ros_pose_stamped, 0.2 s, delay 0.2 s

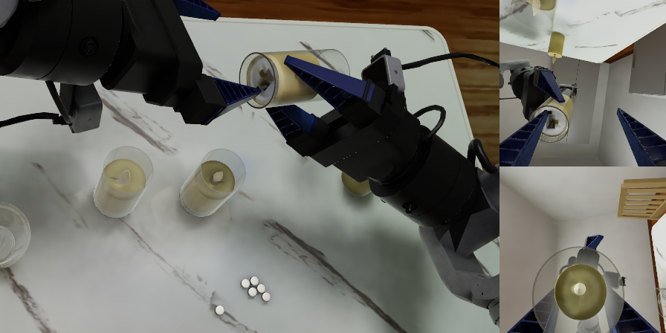R 412 -30 225, 51 83 23, 0 26 -96, 51. L 440 11 213, 15 -86 -49, 95 26 -17, 94. Camera 151 199 716, 31 -34 -89, -11 -94 32
right_pose: {position: {x: 0.4124, y: -0.0298, z: 0.2247}, orientation: {x: -0.585, y: 0.211, z: -0.159, w: 0.767}}
right_gripper: {position: 0.0509}
left_pose: {position: {x: 0.4401, y: 0.0110, z: 0.2125}, orientation: {x: 0.486, y: 0.712, z: -0.363, w: 0.353}}
left_gripper: {position: 0.0937}

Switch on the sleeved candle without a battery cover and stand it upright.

right_pose: {position: {x: 0.4116, y: -0.0294, z: 0.2244}, orientation: {x: -0.585, y: 0.209, z: -0.157, w: 0.767}}
right_gripper: {position: 0.0085}
left_pose: {position: {x: 0.4407, y: 0.0103, z: 0.2126}, orientation: {x: 0.486, y: 0.713, z: -0.363, w: 0.353}}
left_gripper: {position: 0.0792}
